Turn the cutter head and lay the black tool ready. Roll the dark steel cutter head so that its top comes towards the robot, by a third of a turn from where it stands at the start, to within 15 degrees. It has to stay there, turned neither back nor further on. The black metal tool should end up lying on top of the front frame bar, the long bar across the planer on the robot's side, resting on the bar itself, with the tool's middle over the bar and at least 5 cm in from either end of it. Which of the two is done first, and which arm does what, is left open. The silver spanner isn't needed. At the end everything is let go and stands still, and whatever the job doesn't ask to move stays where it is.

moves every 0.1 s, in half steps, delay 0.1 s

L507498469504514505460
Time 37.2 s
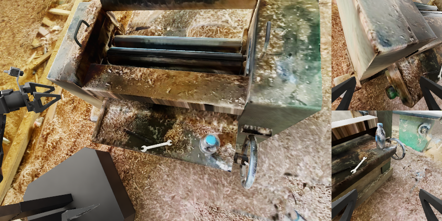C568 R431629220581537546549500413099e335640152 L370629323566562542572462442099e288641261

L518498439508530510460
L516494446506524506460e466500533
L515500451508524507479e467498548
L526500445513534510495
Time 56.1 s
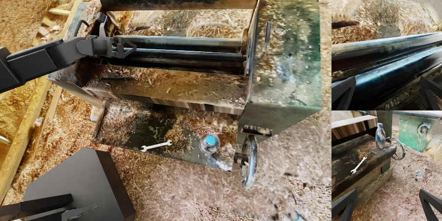C568 R431629220581537546549500413099e335640152 L436634366562568540577460449099e341574317

L484588421479508515500
L482594421479508515500
L478598424478508517500
L475602425477508519500
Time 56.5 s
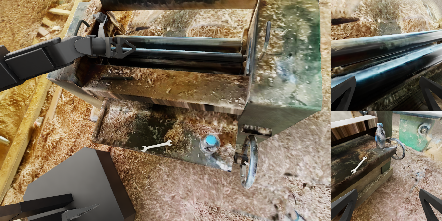C568 R431629220581537546549500413099e335640152 L436633364560570538577460450099e340575318

L471606427477506519500
L470606426477504519500
L468608429476504521500
L466610433475504522500
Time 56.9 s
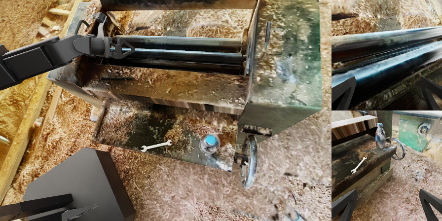C568 R431629220581537546549500413099e335640152 L435633362559573535578461451099e339574319

L462612435477504523500
L460614439478502524500
L459616440480502525500
L455616443480500525500
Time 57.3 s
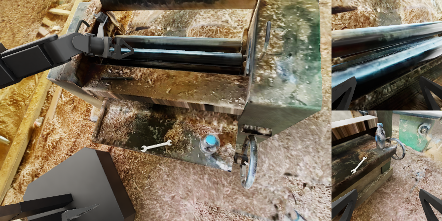C568 R431629220581537546549500413099e335640152 L435633361557577530578461452099e340573319

L454616445480500525500
L450618447480500525500
L449618449482498526500
L445620451482498526500
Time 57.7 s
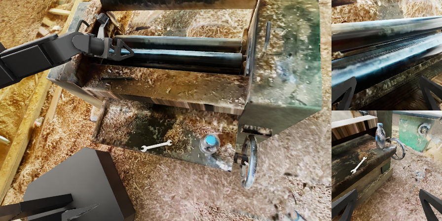C568 R431629220581537546549500413099e335640152 L434634359553580527580463452098e341572318

L466588459486500520500
L486554468491502511500
L499508478498502503500
L511466481502502497500
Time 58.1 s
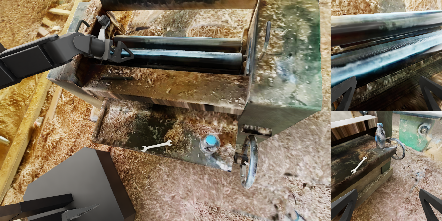C568 R431629220581537546549500413099e335640152 L433635357550583524581465454098e342572317

L517468482503506495500
L512484488500506496500
L501504494
L496510495
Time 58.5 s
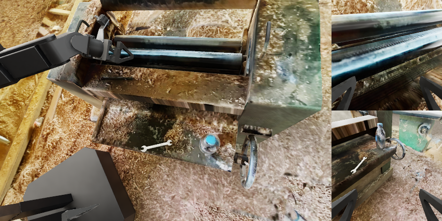C568 R431629220581537546549500413099e335640152 L434632354551583524581464453099e341572318

L500500500
L500500500
L498506499
L498506499
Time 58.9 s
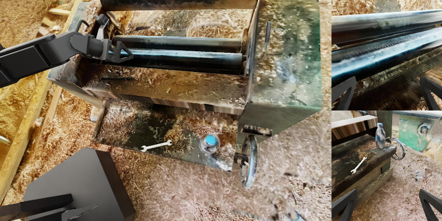C568 R431629220581537546549500413099e335640152 L434631354552582524580464452099e340572319

L497506498
L497506498
L498506499
L498506499
L498504499
L498504499
hold
L505490519509496493500
L508484537515494486500
L507492546516494484500
L500504554515494486500
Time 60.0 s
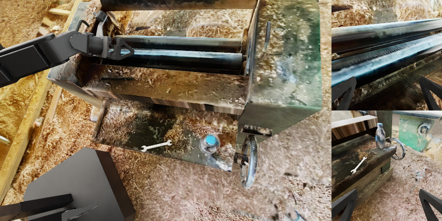C568 R431629220581537546549500413099e335640152 L437628358557576530578461450099e340572319

L492532549513492489500
L492548537515492490500
L493554503505496499500
L498552473
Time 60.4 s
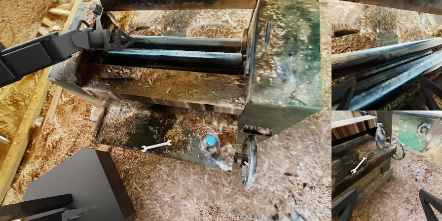C568 R431629220581537546549500413099e335640152 L436630369563566541576459450099e341573318

L507546453494504506500
L511546443492508505500
L512552433490508506500
L510568420486510508500
